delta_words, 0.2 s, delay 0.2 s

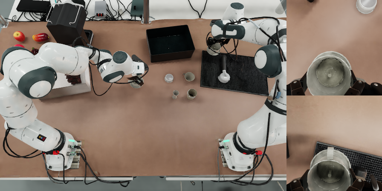R 488 1078 835, 0 100 1, 100 0 9, 76. L -57 1088 581, 19 97 16, 71 -2 -70, 76. Camera 1187, -1 92 40, 100 1 0

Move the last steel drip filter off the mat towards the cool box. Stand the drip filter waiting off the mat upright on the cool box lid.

R left 39 up 42 near 27 tipnear 1 cw 1 close 40 L left 72 up 54 away 15 tipaway 1 ccw 6 tipleft 1 close 40
